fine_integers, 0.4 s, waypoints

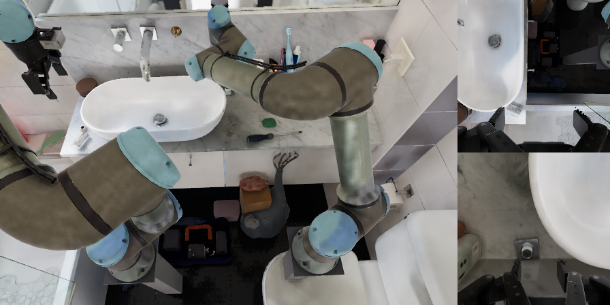R 698 -17 132, 23 0 -97, 0 100 0, 50. L 379 438 400, 0 0 -100, -100 0 0, 88. Camera -199 -24 959, 52 -1 -85, -4 -100 -1
69784,-1663,13236,53,29125,39,5047,37929,43760,39987,-22216,22199,-26,8760

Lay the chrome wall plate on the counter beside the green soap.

71826,-4674,9983,41,29155,13,5011,37924,43770,39972,-22220,22203,-9,8755
